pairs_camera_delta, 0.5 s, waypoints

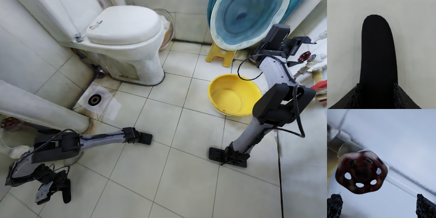R 639 -251 480, 99 12 -12, 3 -84 -54, 74. L -565 445 608, 28 82 49, -91 40 -14, 31. Camera 734, -10 -43 -90

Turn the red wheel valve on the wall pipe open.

R: position x=+25 y=+6 z=+24 rotation rx=-5.2 ry=-0.5 rz=+3.0 grip=+1 | L: rotation rx=+0.2 ry=+0.5 rz=-0.2 grip=-19
